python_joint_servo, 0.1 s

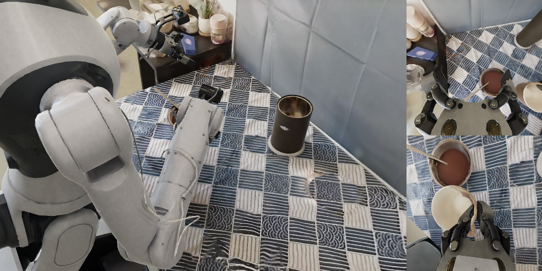R joints -72 -73 53 -109 -63 3 71, 372 6 102, 35 48 -81, 66 -74 -15, 5. L joints 90 -83 -93 -126 78 -6 -64, 454 253 219, 79 -10 -60, -14 -99 -2, 121. Camera -67 -713 938, 36 61 -71, 86 -52 0
right.servo_j([-1.255, -1.268, 0.917, -1.910, -1.102, 0.056, 1.234])
right.gripper.move(0.005)
left.servo_j([1.568, -1.455, -1.631, -2.198, 1.362, -0.113, -1.112])
left.gripper.move(0.121)

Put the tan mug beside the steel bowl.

right.servo_j([-1.258, -1.268, 0.914, -1.903, -1.104, 0.054, 1.220])
right.gripper.move(0.000)
left.servo_j([1.591, -1.459, -1.644, -2.201, 1.342, -0.118, -1.085])
left.gripper.move(0.081)
